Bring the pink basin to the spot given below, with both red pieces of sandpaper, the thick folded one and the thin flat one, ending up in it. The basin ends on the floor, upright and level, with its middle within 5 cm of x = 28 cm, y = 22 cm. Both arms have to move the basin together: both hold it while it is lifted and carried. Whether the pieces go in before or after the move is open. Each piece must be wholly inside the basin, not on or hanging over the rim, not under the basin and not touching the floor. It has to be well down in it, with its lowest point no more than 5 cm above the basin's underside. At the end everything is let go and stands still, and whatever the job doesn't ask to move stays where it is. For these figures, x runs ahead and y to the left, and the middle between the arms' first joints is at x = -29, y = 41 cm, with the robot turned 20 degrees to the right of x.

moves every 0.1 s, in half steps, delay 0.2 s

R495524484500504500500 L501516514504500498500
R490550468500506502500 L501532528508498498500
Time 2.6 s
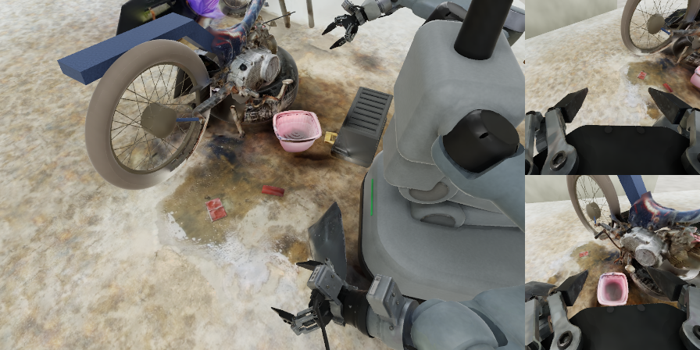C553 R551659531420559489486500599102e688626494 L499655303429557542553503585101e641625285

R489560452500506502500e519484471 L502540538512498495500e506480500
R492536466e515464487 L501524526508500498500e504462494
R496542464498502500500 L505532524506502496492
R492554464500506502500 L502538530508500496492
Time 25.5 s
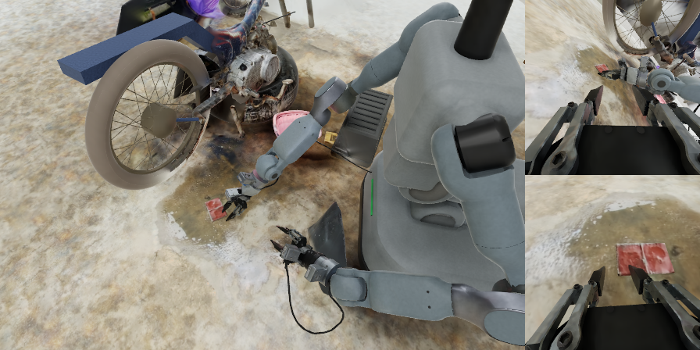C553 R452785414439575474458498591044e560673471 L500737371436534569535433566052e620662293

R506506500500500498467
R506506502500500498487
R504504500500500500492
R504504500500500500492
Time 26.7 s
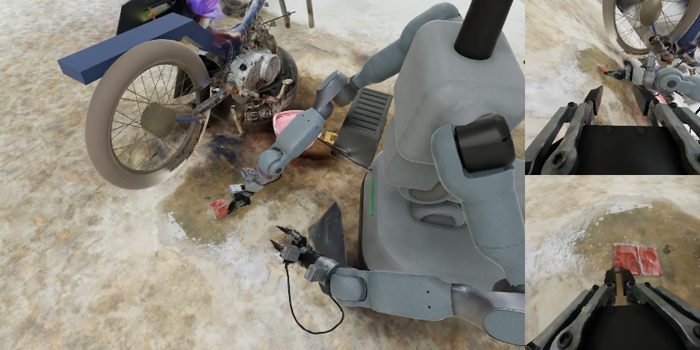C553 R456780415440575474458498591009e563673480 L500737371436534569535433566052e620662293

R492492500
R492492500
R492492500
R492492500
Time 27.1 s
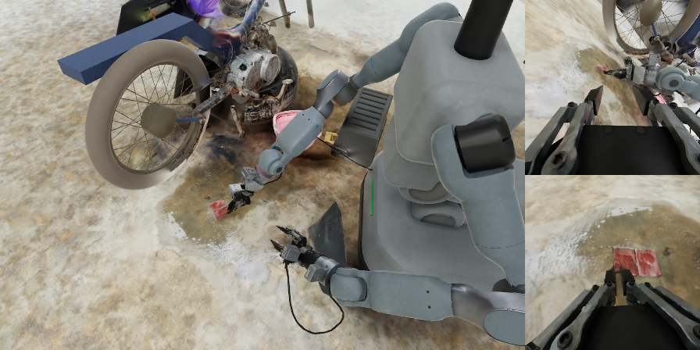C553 R456779415439575474458498591009e563672481 L500737371436534569535433566052e620662293

R494494500
hold
hold
hold
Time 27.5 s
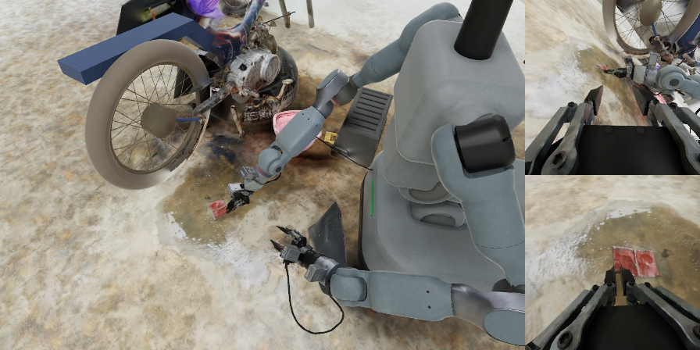C553 R455778415439575474458498591009e563672481 L500737371436534569535433566052e620662293

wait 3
R531476526500514498492
R561450555500528496492
R583440556496532494492
R582434542494530494492
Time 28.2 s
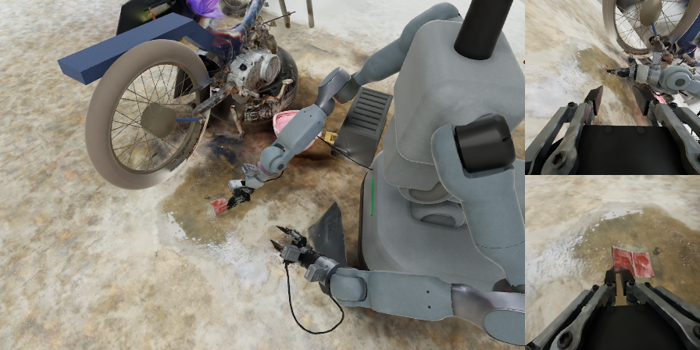C553 R456775418438575477463497593009e565672484 L500737371436534569535433566052e620662293

R580432540496530496492
R579432546496530496492e586512538
R583436546496530494492
R581436550496532496492
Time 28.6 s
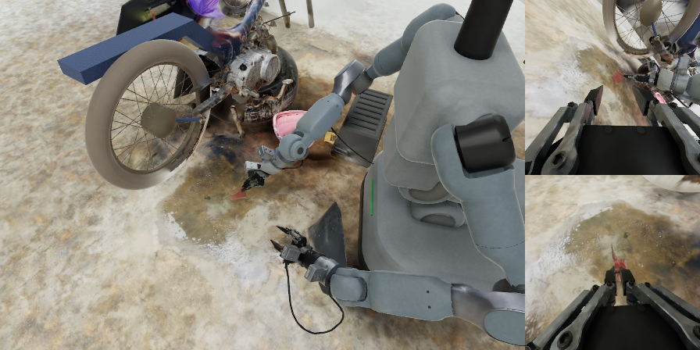C553 R473761434437577495490498599009e584674499 L500737371436534569535433566052e620662293

R579436552496532496492
R579438552496532496492
R575436554496532496492
R577436554496532494492
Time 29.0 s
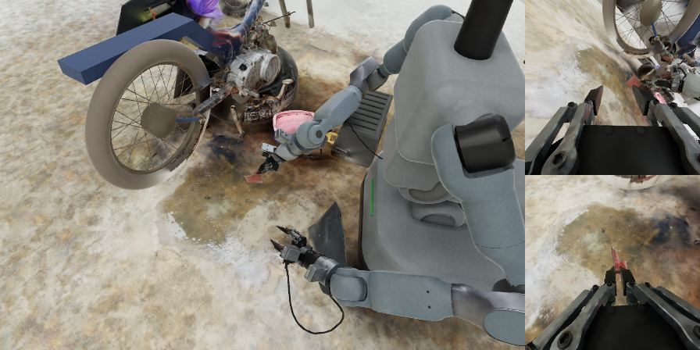C553 R489749447440579509515500599009e599675505 L500737371436534569535433566052e620662293

R575436556498532496492
R575436556498532496492
R577440556498532496492e564500499
R573440558498530496492e566502495
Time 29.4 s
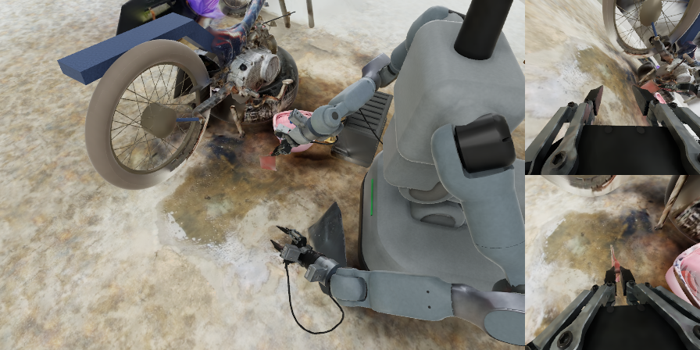C553 R505736460447582522539500592009e610674508 L500737371436534569535433566052e620662293

R563458553498526496492
R549468552498522498492
R542480546498518498492
R541488552500518498492
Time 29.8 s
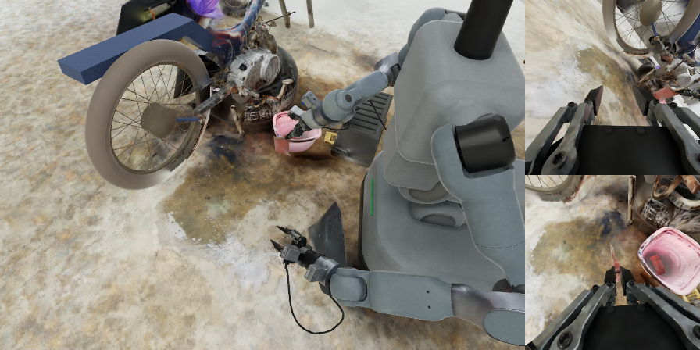C553 R518725472455583532557499582009e622674507 L500737371436534569535433566052e620662293

R543494558500518496492e595542403
R541500550498518496492e572528422
R537504554498518496492
R535504562500516496492
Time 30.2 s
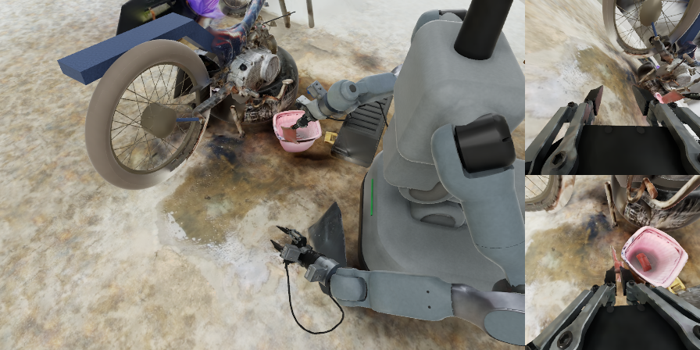C553 R525722482460584537566499575009e635677499 L500737371436534569535433566052e620662293

R531504556500514498492e525474527
R531504558500512498492e526468535
R533504562500514498492
R531504554500514498492
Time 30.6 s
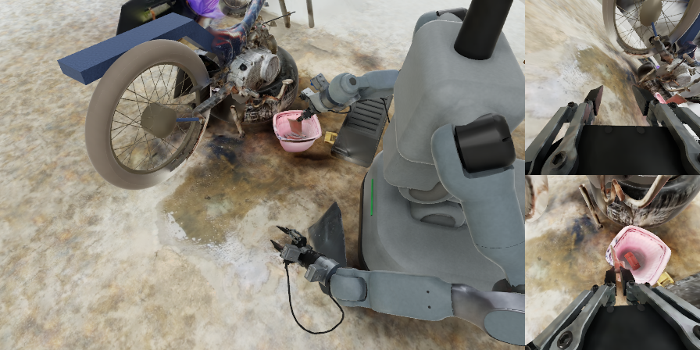C553 R532723494465585540574498567009e642675497 L500737371436534569535433566052e620662293

R522528545500508498492
R516550543502506498492
R516540531
R509544522
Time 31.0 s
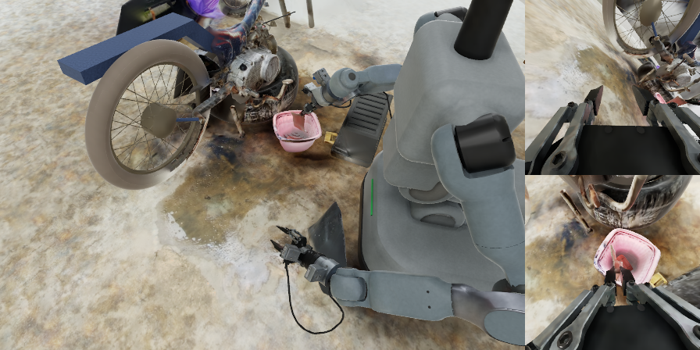C553 R536725504469585542579498562009e647671501 L500737371436534569535433566052e620662293

R503558526
R509552524502500500492
R511554521
R507566522e509506485
